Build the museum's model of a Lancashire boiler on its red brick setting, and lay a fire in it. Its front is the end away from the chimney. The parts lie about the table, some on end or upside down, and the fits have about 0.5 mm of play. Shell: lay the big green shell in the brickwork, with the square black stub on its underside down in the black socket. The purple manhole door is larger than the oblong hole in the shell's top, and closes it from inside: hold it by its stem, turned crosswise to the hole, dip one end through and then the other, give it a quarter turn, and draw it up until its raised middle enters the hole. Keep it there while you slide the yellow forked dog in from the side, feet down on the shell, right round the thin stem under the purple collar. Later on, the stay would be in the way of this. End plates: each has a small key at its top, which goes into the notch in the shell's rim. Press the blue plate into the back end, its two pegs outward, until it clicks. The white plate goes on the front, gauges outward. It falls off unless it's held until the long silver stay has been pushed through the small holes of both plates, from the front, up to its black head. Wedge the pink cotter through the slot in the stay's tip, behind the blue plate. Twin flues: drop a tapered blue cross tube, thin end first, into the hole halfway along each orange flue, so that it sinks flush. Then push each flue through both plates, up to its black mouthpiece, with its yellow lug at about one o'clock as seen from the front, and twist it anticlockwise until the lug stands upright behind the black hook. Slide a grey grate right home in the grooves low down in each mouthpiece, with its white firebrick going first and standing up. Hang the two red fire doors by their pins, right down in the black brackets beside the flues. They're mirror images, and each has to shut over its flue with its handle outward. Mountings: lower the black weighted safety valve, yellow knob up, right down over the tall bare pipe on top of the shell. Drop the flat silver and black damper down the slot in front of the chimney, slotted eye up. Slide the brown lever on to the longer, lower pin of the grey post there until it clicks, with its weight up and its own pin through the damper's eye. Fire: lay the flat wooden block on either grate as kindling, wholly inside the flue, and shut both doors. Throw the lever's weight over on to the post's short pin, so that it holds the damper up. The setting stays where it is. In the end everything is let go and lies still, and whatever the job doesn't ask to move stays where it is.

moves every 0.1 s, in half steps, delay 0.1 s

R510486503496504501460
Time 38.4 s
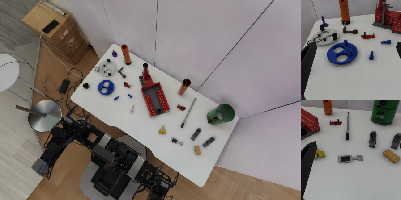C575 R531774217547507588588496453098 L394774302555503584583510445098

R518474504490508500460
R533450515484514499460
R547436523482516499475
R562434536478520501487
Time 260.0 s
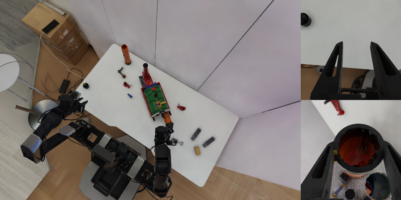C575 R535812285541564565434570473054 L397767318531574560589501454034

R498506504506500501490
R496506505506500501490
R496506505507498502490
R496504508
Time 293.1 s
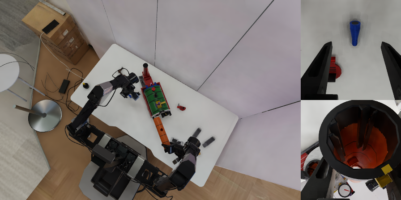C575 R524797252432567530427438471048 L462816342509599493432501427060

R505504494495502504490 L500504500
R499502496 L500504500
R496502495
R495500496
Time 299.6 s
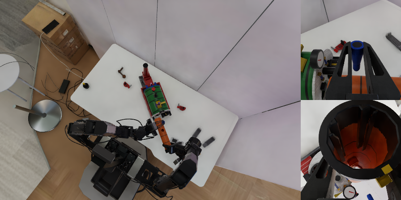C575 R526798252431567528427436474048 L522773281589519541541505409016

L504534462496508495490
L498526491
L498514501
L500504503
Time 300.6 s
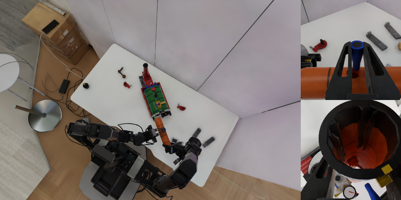C575 R526798252431567528427436474048 L523778273593515534534500406016

L498510514502498503490
L498512507
L498514501
L497512500
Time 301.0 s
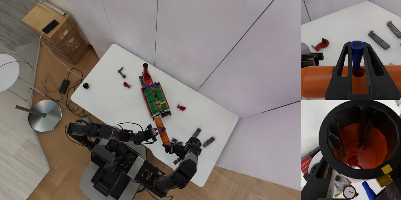C575 R526798252431567528427436474048 L523780275593516535535501406016

L497514500
L497512500
L497512500
L497516500
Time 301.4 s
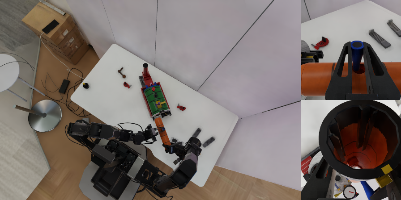C575 R526798252431567528427436474048 L522781275593515535535501406016

L497520500
L498514501
L497514500
L497514500
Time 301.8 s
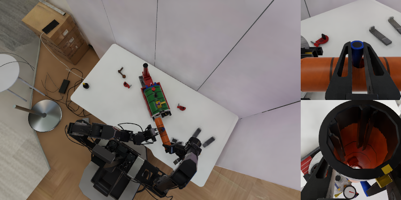C575 R526798252431567528427436474048 L522784275592516535535501406016

L496514501
L497516500500500500490
L497518500
L497516500
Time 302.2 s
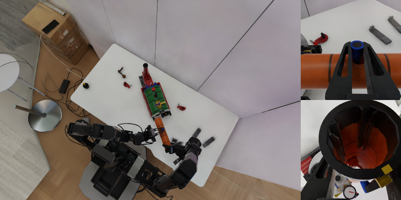C575 R526798252431567528427436474048 L522786274593515535535501406016

L498512501
L500504503
hold
hold
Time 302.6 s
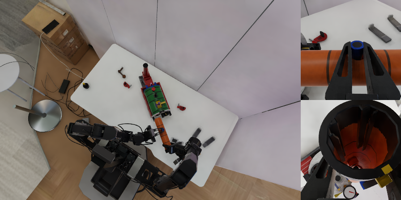C575 R526798252431567528427436474048 L521787274593515534535501406016

L500502500501500502520
L500502500500500500520
L500502500500500500516
hold
hold
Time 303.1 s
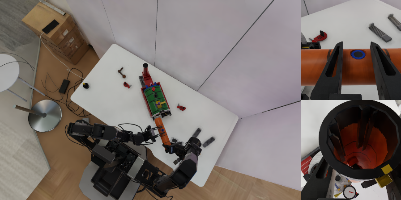C575 R526798252431567528427436474048 L521787274593516534535501406034

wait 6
R499504496498496504490 L495472504
R500510490497494510490 L492444506499498498500
R504522489491494519490 L479408518496498498500
R509532488488494524490 L467388529495496496500
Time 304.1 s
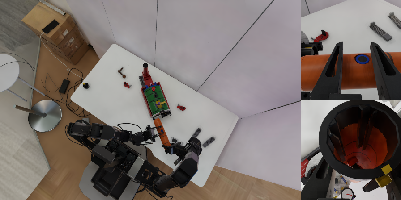C575 R525799250428564525431433472048 L520784274592518535535502406034

R516546491484500529490 L446394552493494498500
R520554493483506530490 L431416565491492502500
R518558501484510529490 L417444583492488509500
R513556508487510527490 L412454593494488512500
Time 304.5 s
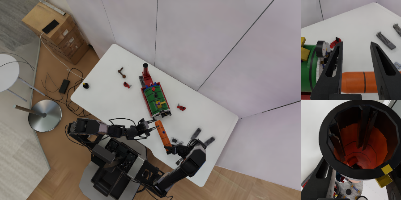C575 R528807249417552520445420478048 L510767284590521538539498408034

R502538523493506518490 L407464596496486515500
R491522534497504510490 L405466600499484518500
R488506534 L402470592500486520500
R489502528 L396470589500486520500
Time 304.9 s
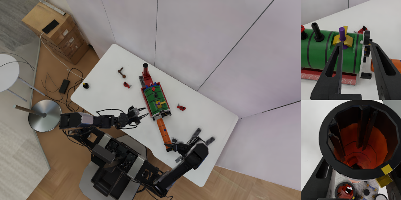C575 R528814253413543522453413483048 L493762302583533545547501412034

R494502519 L391474578498484521500
R497502512 L386474571497484522500
R499502506 L381476558495486521500
L376476551494486519500
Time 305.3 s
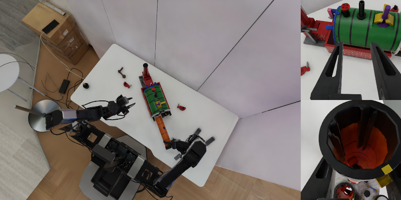C575 R527814256413543522453414483048 L471760316571548551554509416034

L373478537493486518500
L369482527493484518500
L366488514492484516500
L366492507489482513500
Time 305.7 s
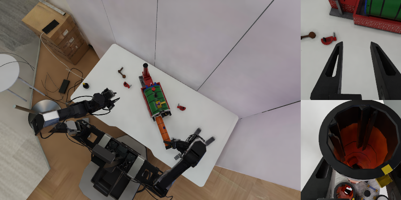C575 R527814257413543522453414483048 L447759323558561554560513421034

L367500499487478509500
L368506496488474507500
L372516488487468502500
L377520484488464497500
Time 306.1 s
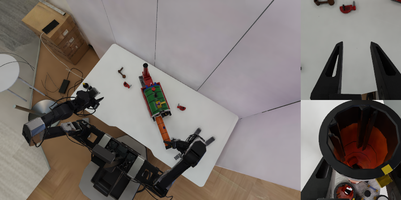C575 R527814257413543522453414483048 L422760323545569556570511430034

L389526478488462494500
L398530476490460493500
L430524479492472493500
L455516486495480496500
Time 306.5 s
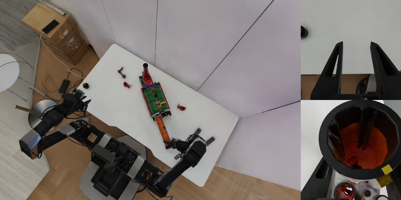C575 R527814257413543522453414483048 L402765319534573559585503447034

L478508491496490498500
L491508494
L496502498
hold
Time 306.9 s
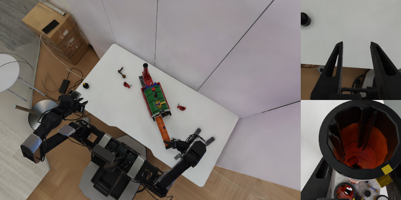C575 R527814257413543522453414483048 L397767317531574559588501453034

hold
hold
hold
R498500504
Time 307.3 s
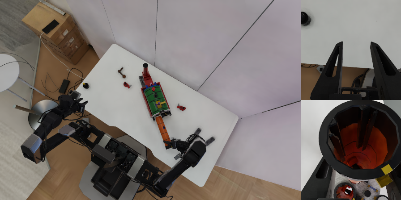C575 R527814257413543522453414483048 L397768317531574559588501453034

R498500507
R496500508
R497500510
R497500510
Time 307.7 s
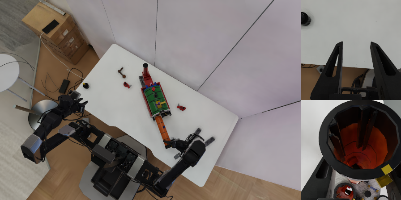C575 R526814258412543522453413484048 L397767317531574560588501453034

R497500510
R497502510
R499502508
R499502508
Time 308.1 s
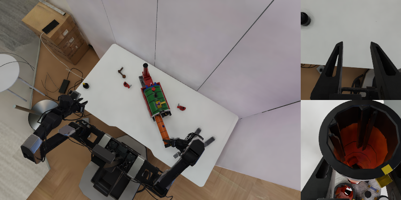C575 R525814259412543522453413483048 L397767317531574560588501453034

R499502508
R497502512
R496502515
R497502512
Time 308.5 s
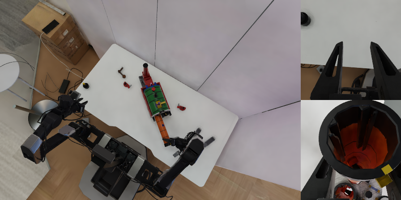C575 R525814261412543522453413484048 L397767317531574560588501453034

R497500512
R495500514
R495502514
R495502514
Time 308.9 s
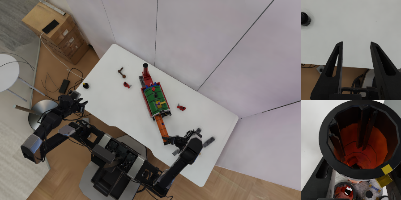C575 R524814264413543522453413484048 L397767317531574560588501453034

R495502514
R497502512
R497502512
R495502514
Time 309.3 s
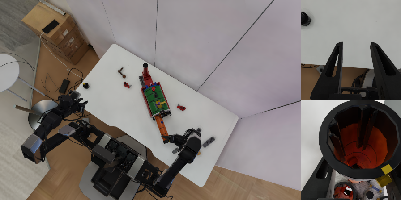C575 R523814266413543522453413484048 L397767317531574560588501453034

R497502512
R497502512
R495502514
R495502514
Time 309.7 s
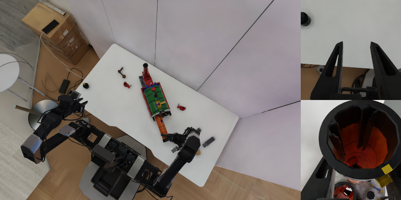C575 R522814268412543522453413484048 L397767317531574560588501453034

R497502512
R495502514
R497502512
R497502512
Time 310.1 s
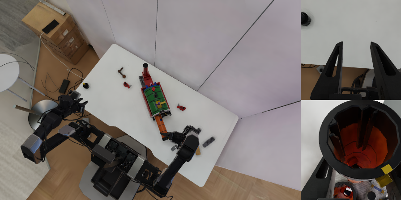C575 R521814271412543522453413484048 L397767317531574560588501453034

R495502514
R495502514
R495502514
R495502514
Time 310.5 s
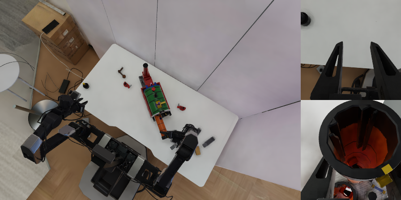C575 R520814273413543522453413484048 L397767317531574560588501453034

R497502512
R497502512
R496502515
R495502514
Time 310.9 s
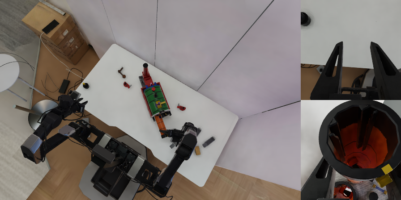C575 R520814275412543522453413484048 L397767317531574560588501453034

R495502514
R495502514
R495502514
R495502514
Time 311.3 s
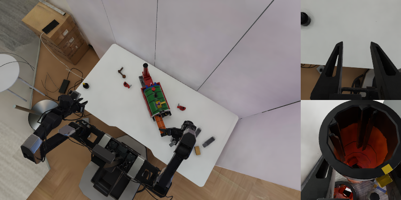C575 R519814278412543522453413484048 L397767317531574560588501453034

R495502514
R497502512
R495502514
R496502515
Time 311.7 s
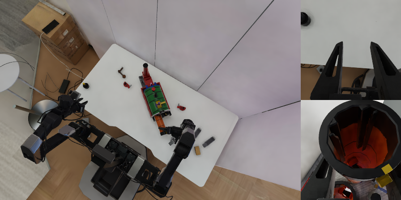C575 R518814280412543522453413484048 L397767317531574560588501453034

R495502514
R495502514
R495502514
R495502514
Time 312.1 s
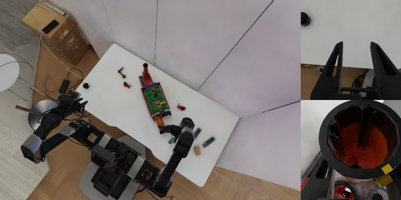C575 R517814282412543522453413484048 L397767317531574560588501453034

R495502514
R496502515
R495502514
R495502514
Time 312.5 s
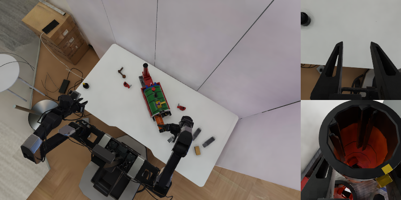C575 R516814285412543522453413484048 L397767317531574560588501453034

R495502514
R495502514
R496502515
R496502515
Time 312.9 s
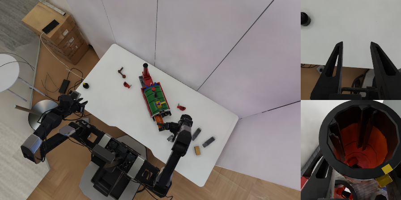C575 R515814287412543522453413484048 L397767317531574560588501453034

R497502512
R499502508
R501502504
hold
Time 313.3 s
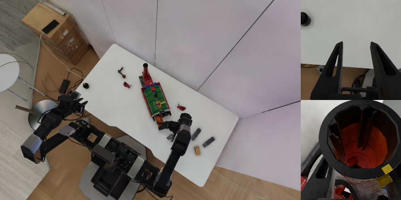C575 R515814289412543522453413484048 L397767317531574560588501453034

hold
R501502502502500499514
R500502500502500499514
R502502499500500500512
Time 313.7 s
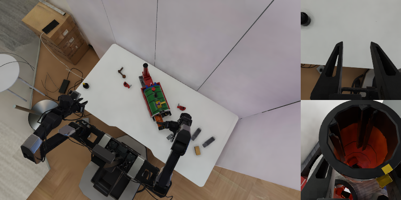C575 R515814289412543522453413483053 L397767317531574560588501453034

hold
hold
hold
hold
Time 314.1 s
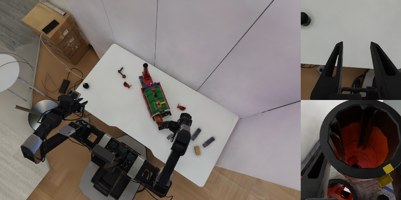C575 R515814289412543522453413483060 L397767317531574560588501453034

R510496497500500500528
R522490493500500500528
R547482486499502498516
R565480480
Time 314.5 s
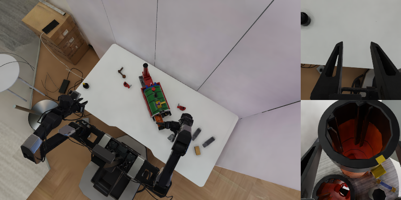C575 R517812288412543522453413483086 L397767317531574560588501453034

R554484485
R543486481500502497500
R533486473
R531482472
